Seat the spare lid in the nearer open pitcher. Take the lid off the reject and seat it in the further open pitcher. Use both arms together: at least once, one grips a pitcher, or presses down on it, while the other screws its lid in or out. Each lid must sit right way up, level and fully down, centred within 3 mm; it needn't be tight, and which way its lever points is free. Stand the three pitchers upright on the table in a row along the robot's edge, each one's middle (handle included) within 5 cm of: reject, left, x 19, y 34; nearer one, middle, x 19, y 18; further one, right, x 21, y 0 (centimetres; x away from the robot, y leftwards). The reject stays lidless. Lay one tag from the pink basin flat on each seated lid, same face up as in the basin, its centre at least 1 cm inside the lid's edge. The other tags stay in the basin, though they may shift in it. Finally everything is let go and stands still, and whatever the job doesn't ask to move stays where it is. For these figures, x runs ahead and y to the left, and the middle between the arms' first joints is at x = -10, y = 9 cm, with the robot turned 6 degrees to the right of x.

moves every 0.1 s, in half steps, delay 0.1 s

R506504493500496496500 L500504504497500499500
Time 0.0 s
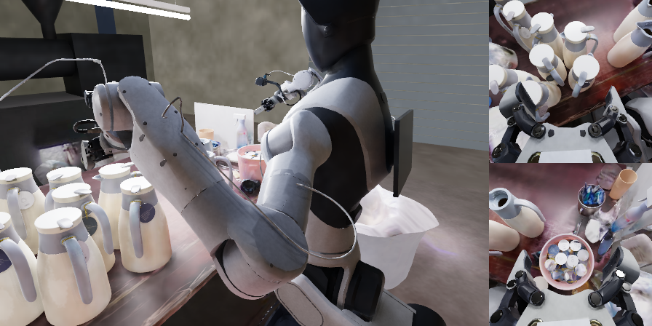C521 R513571596423559525532502595127e622583570 L425559417455556570584499554126e506572342

R511510485501490491500 L501506508494502496500
R523520471503480481500e530464499 L501516519485504491500
R534530458504470474500e536452498 L502522525479506487500
R545538451506464467500 L502532536473508481500
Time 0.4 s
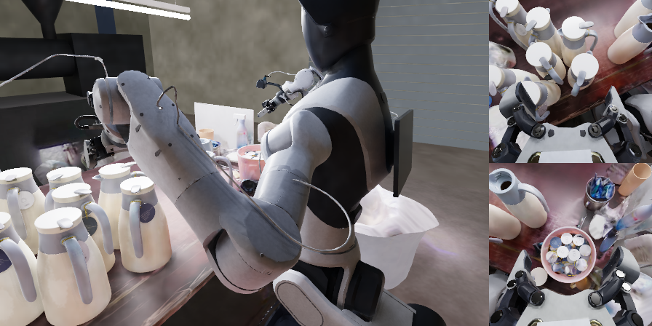C521 R516574590426566516520498598127e624579570 L425560420459563566585500552126e502567343

R548544443506460463500 L501538543467510477500
R547542441506460463500 L503544549465512478500
R549544441506460463500e523428499 L501550549466512480500
R549544441508460462500e523414497 L502556547466514481500
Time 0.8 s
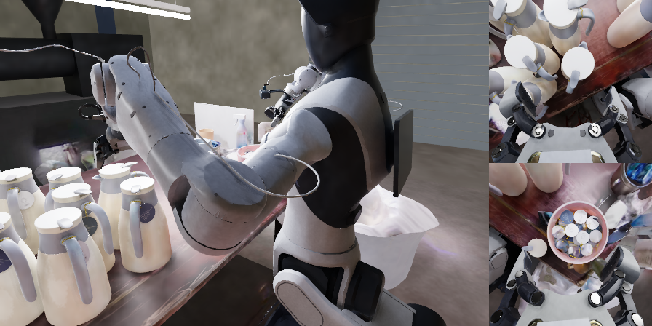C521 R526582578443582499489493599127e628570570 L426568430474581552589499545126e490552346

R548546439507458460500 L501558545468514485500
R548548439507456460500 L502550536473512487500
R549548441508458462500e500370480 L501542530478510490500
R540552440510454466500e486366478 L499528518486506493500
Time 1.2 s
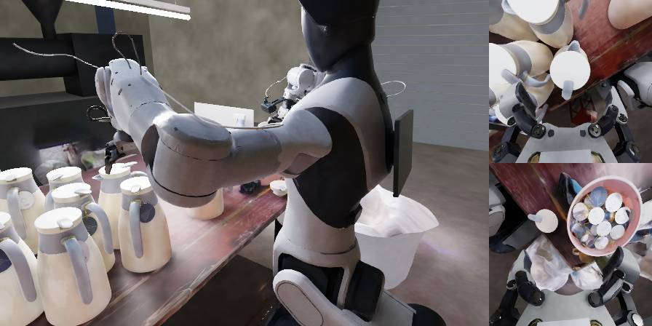C521 R535591565469595490456496590127e630552569 L426578439487592536593499537126e480539355

R535558444512452467500 L498518512491502495500
R520564440513450473500 L497508503
R510566440515446479500 L498504501
R504570442513444484500e425440501 Le504488500
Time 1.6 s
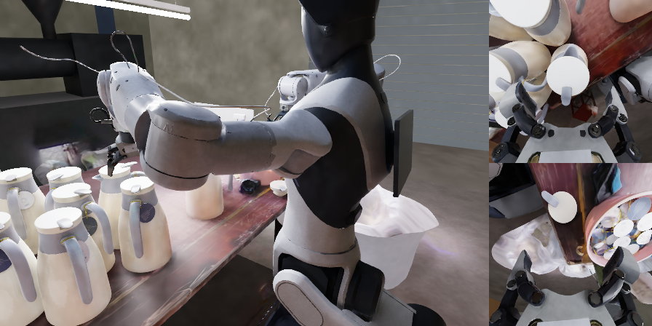C521 R539602553492599493427499569127e623531567 L426580442490594531594499535126e477535359

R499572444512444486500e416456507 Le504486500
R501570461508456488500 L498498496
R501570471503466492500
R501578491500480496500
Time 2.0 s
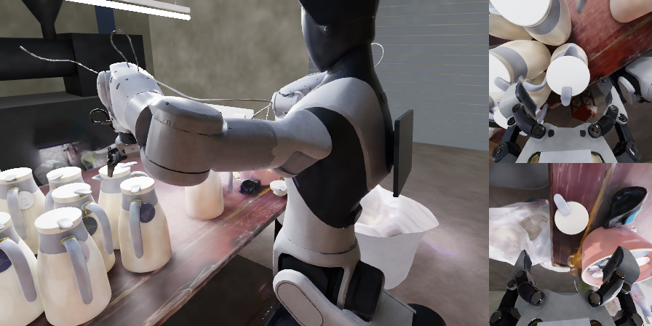C521 R538616545500600501408500540127e609525569 L426581441490594531594498535126e477534359

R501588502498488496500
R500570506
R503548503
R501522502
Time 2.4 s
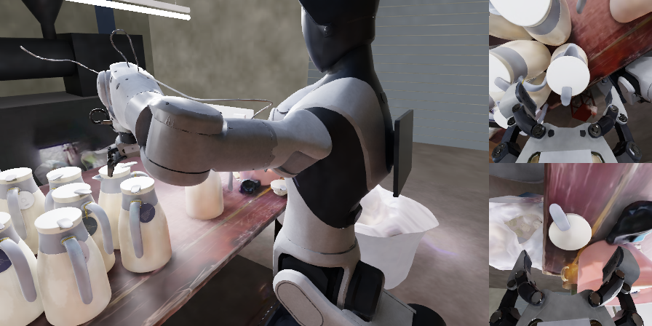C521 R537630546502600501405501532127e602531573 L426581441490594531594498535126e477533359

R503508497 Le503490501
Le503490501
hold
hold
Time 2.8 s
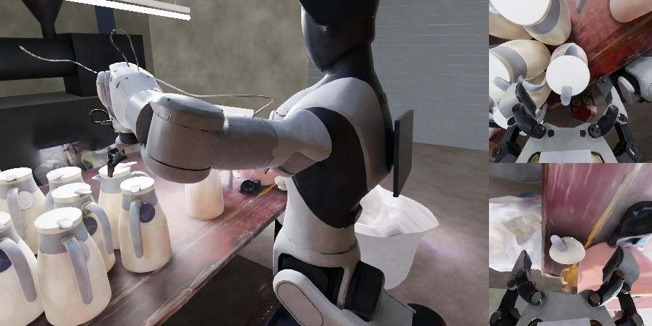C521 R537632546502600501405501532127e601532574 L426581441490595531594498535126e478533359

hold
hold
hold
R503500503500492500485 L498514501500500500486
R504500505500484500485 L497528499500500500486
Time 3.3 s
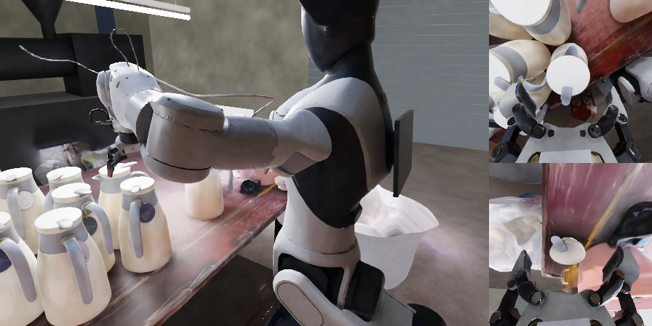C521 R538632546502600501405502531124e601533574 L426581442490594532594498535124e478533359

R508502510500466500491 L500544496499502498491
R512502514500452500500 L503550497
R514500514498452501500 L505546496
R512500512498454501500e508458482 L506542498
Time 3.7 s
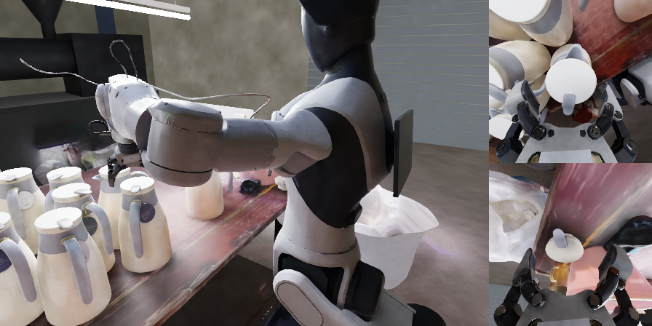C521 R539632548502600502400502503112e605535574 L425588441490594532594498535113e477534358

R512502514498458501500 L506526500
R518502527501458497500e488430470 L506512500
R517504532500462496500e499464481 L504504500
R513506536498462496500 L504502500
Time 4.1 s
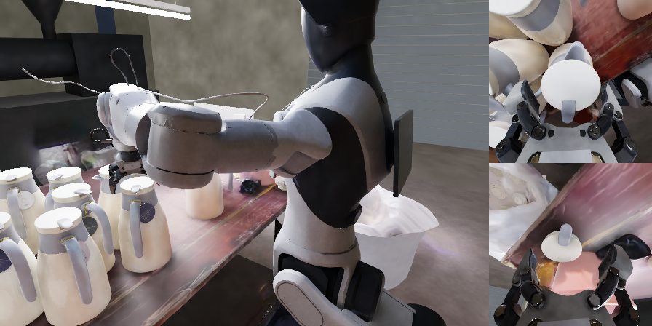C521 R541633550501600500404501471112e605527571 L425592441490594532594498535113e477535358

R508518536497468497500 L504502500
R507526538495474498500e465464484 L504504500
R507536527497484497500e448460485 L504504500e503488501
R509542522502494495500 L504502500e503488501
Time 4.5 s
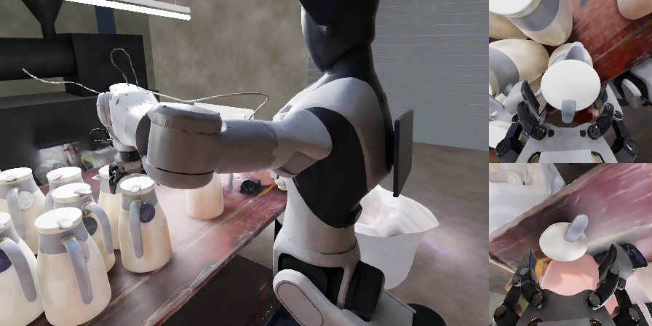C521 R542637556502600497414500449112e602524569 L425592441491594532594497535113e477535358

R506540508
R502532506e465498499 L504500500
R497516503e474490494 L504502500
R502506506 L505502502
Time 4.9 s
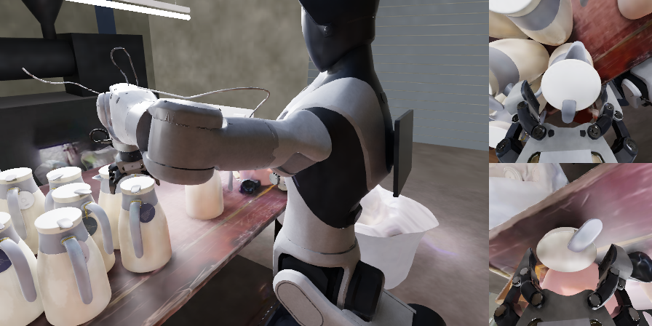C521 R543644557503600497415501448112e595523569 L425592441490594532594498535113e478533358

R502502504 L504502500
R502500504 L504502500
R500500504 L505502502
R500500504 L504502500
L504502500
L504502500
L504502500
L504502500
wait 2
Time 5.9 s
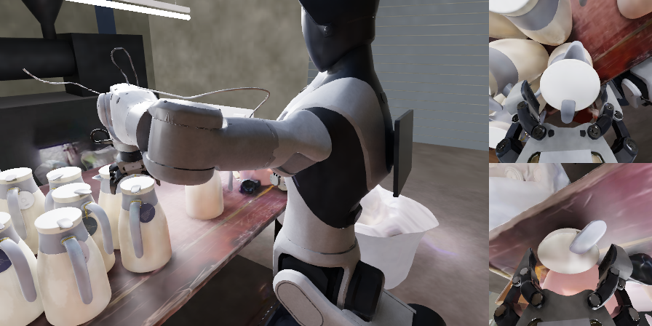C521 R543645558504600497415502448112e594522569 L425592441491594532594498535113e478534358

hold
hold
R500500500500500500460 L500502500500500500460
R500498500500500500460 L500502500500500500460
R500498500500500500460 L500502500500500500460
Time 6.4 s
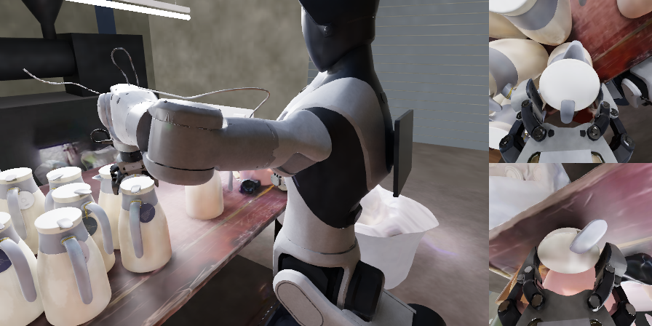C521 R543645558504600497415502448098e594522569 L425592441491594532594498535099e478534358

R500498500500500500460e493492494 L500502500500498500460
R500484500500500500460e496478486 L500486500500498500460
R500470500500500500460 L498472501500500500460
R489462494498512501490 L503460503
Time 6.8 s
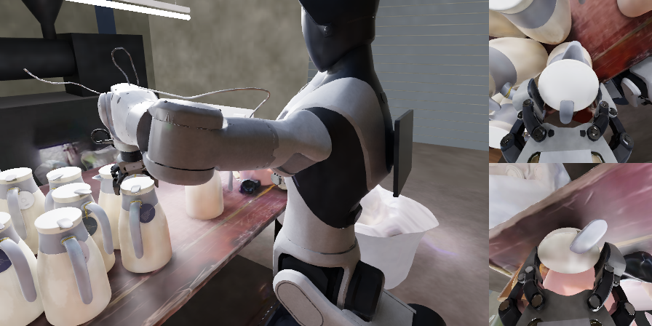C521 R543643558504600498415502448097e593520568 L426592440492595531594497535097e478534358

R480462489498522501490 L507448506
R464462482501536502490e482470477 L543460510502496504490
R454464478502548504490e464462470 L580478515
R454468482503546501490 L606492516503500503490
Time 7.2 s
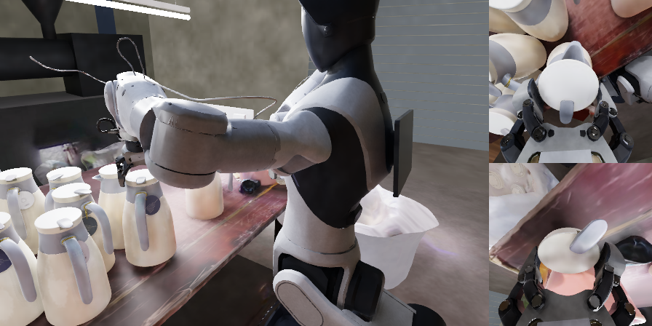C521 R539635555504600495405502469097e593515564 L433586440491595529593497537097e480535356

R456470482503544501490 L611494517
R455470480503546501490e454462456 L598498516503500503490
R454470478500548500490e447456444 L579502513
R448464480503550501490 L542516507
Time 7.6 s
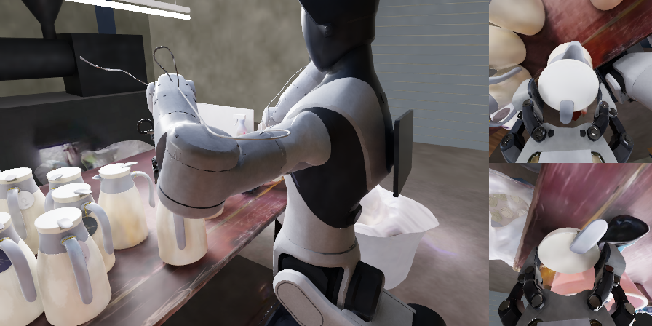C521 R530630551502600494400502505097e584508557 L454587443491595530592497538097e483543351

R445458477503552501490 L515530505
R439440473503546501490 L502530504
R432424472504540500490 L503522501
R427402470503524501490 L500510500
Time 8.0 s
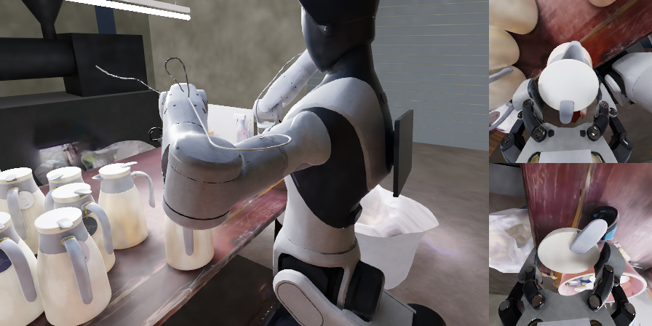C521 R520620545501600494409503542097e576500543 L457592443489595531593498537097e485546350

R426388468503510503490e500472437
R421382466504504505490e501480445
R419382460
R405396455502500504490
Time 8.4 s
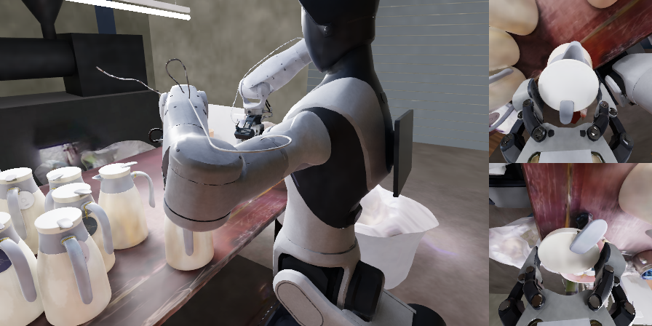C521 R506598538501600495414504551097e573495530 L457592443489594531593498538097e485547350

R396408452
R385440442501500502490e431532507
R376468430
R382492430499500503490
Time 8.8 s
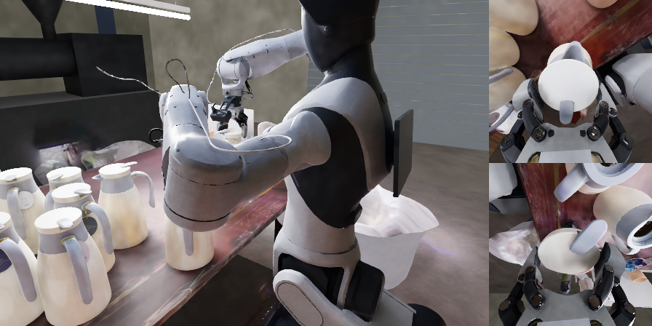C521 R485582528500600496415502552097e563498524 L457592443489594531593498538097e485547350

R390502439
R422504459e433558511
R450504473e456548529
R476502478494500500490
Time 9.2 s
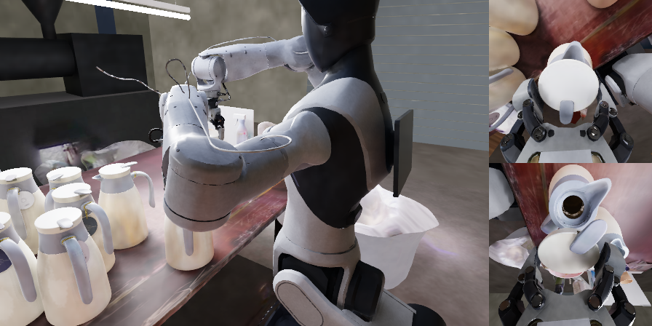C521 R467581519499600498415501553097e547507521 L457592443489594531593498538097e485547350

R490500487
R498500494
R500500496
R500500496
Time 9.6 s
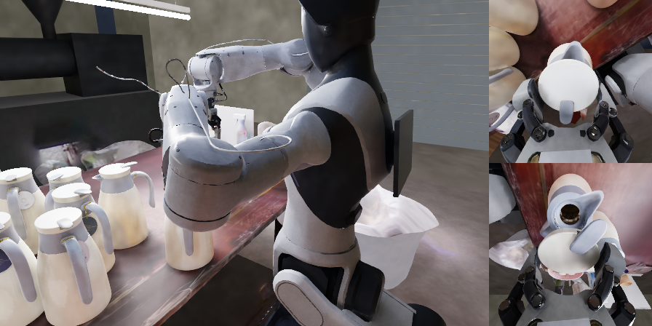C521 R465581517499600496415501553097e544510522 L457592443489594531593498538097e485547350

R500500496
R500500496
R498500496
R498500496
R500500496
R500500496
R500500496
R500500496
R500500496
R492502486 L502504499500490500490
R485502474 L503504497500480500490
R481512465498496501490 L503504497500466500490
R478522462e475530508 L501502497500456500490
R487540473e479530522 L503502497497456499490
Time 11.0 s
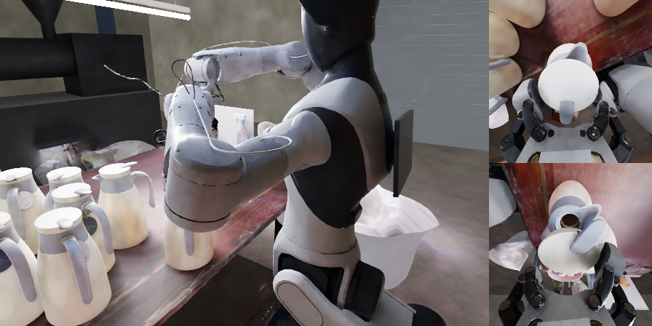C521 R462583513499600497415501552097e542512521 L457592443483594530583498555097e485546350

R496554480493498499490 L503504497497458499490
R501548493 L504504498497460499490
R503536497 L504502498499460498490
R502526499 L504502498500468500490
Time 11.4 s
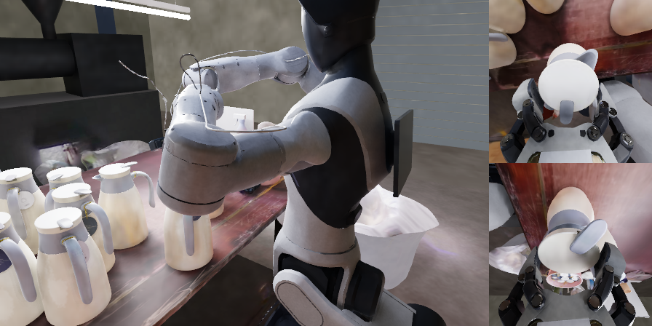C521 R460592510499600496414502551097e539517524 L457592443474594522561498579097e483541352

R501520497e496516526 L504502498498478501490
R501512497498508501490e498514527 L504502498497484499490
R501504493497516499490 L504504498499488498490
R500502496499530498490 L504504498499488498490
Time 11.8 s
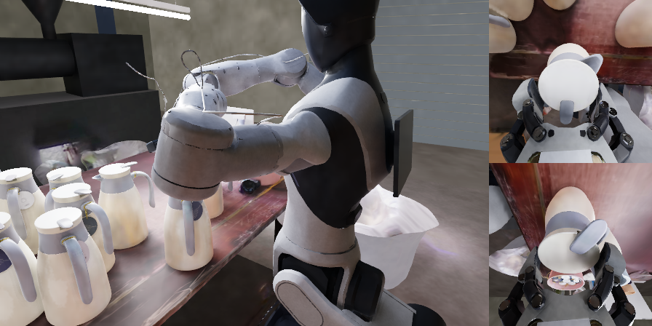C521 R460595511499600496417501555097e539519527 L457592443471594518549498587097e481536354

R500502496498542501490 L503502497497486499490e533384521
R500500500500500500490 L500500500500500500490
R500500500500500500490 L500500500500500500490
R498500496498514501490 L511504511504498494490
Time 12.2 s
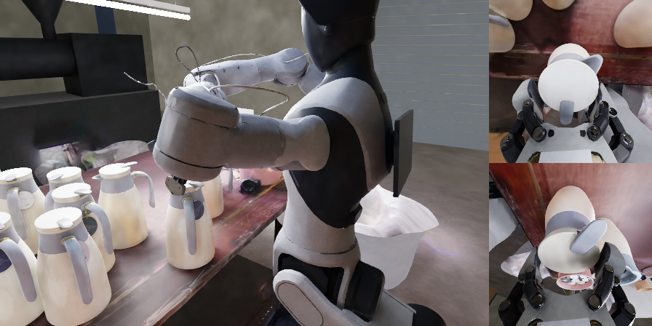C521 R461595511498600496425501566097e539518526 L457592444472594519548497587097e483530355

L504502505
hold
Le493520499
Le495522498
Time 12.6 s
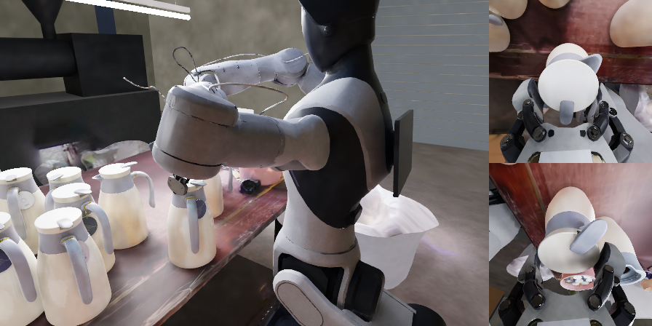C521 R460595511498600496428501569097e539518526 L458592445473594520549496587097e482530355

hold
hold
hold
R499502498500508500490 L499502498
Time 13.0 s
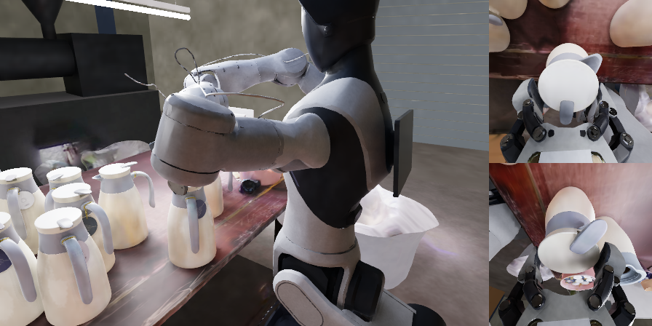C521 R461595511498600496428501569097e539518526 L458592445473594520549496587097e482531355

R499502498500516500490 L499502498500496500490
R502502499500530500490 L499502498498492501490e514444512
R502504499500540500490 L500502496496492502490e515436515
R500504500500542500490 L500502494496492500490
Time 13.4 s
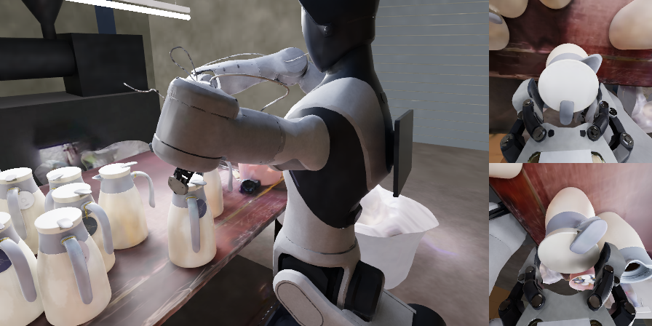C521 R461595511497600496441502581097e539517526 L458592445472594519545495589097e483526357

R500502500500544500490 L500502496496490500490
R500502500502544499490 L500504496496488500490e519432529
R500502500502544499490 L500504494496486502490
R500502500500542500490 L499502492496484502490
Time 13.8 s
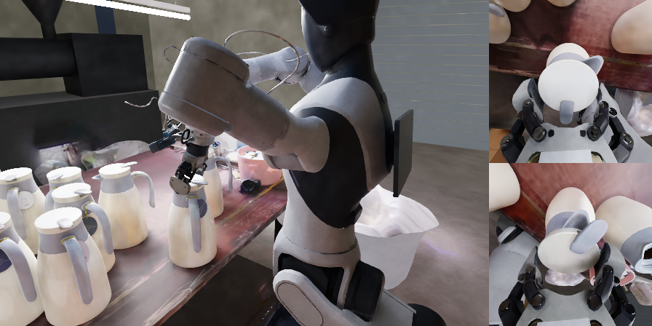C521 R461595511496600497471502596097e540516525 L459592446471594516538497592097e486514361

R501502502500540500490e498504505 L500502494497484499490e519450529
R501502502500528500490e497506508 L500502494497484499490
R499502498499516498490 L500502494498482501490
R500502500499508498490 L500502496498482501490e516458534
